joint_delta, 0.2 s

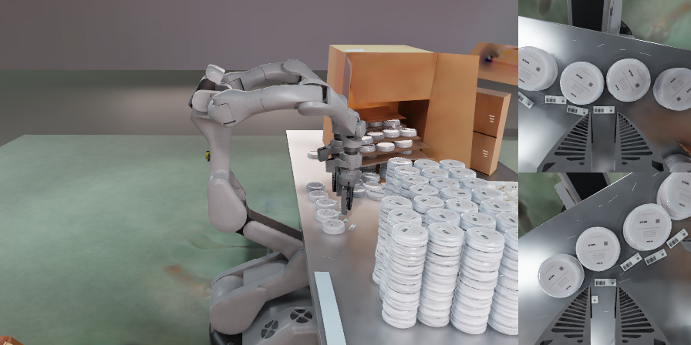R joints 26 -31 -130 -97 15 2 60, 241 -108 58, 0 0 -100, 53 85 0, 43. L joints -24 25 129 -88 -4 -26 -58, 241 83 58, 0 0 -100, -13 99 0, 42. Base. Camera -180 -1719 809, 4 94 -34, 100 -4 0

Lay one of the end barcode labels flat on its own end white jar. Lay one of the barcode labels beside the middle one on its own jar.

R498502500505501501496501 L503499502502500500505501 B500500500
